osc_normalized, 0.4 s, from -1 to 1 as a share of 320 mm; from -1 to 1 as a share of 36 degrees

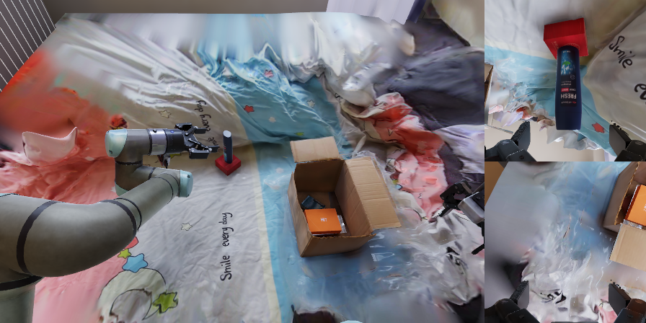R 430 -520 299, 0 0 -100, 91 42 0, 87. L 807 66 177, 46 -79 -41, 86 50 0, 88. Camera 121 -52 916, 63 1 -78, 2 -100 0

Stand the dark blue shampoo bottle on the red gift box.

[0.000, 0.000, 0.000, 0.000, 0.000, 0.000, -1.00, -0.027, 0.041, 0.059, 0.000, 0.000, 0.000, -0.99]
